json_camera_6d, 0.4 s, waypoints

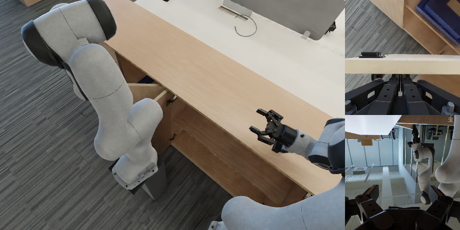R 337 17 816, -86 -49 14, -50 75 -44, 85. L -387 -141 1141, 2 33 94, 100 3 -3, 1. Camera 1278, 0 -50 -87
{"right": {"position": [0.337, 0.017, 0.816], "rotation": [-0.112, 0.446, 0.888, -0.497, 0.749, -0.438], "gripper": 0.085}, "left": {"position": [-0.387, -0.141, 1.141], "rotation": [0.034, -0.944, 0.329, 0.999, 0.027, -0.025], "gripper": 0.001}}

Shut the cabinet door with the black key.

{"right": {"position": [0.337, 0.017, 0.817], "rotation": [-0.111, 0.445, 0.888, -0.497, 0.749, -0.438], "gripper": 0.085}, "left": {"position": [-0.380, -0.178, 1.164], "rotation": [0.148, -0.969, 0.200, 0.987, 0.133, -0.088], "gripper": 0.000}}
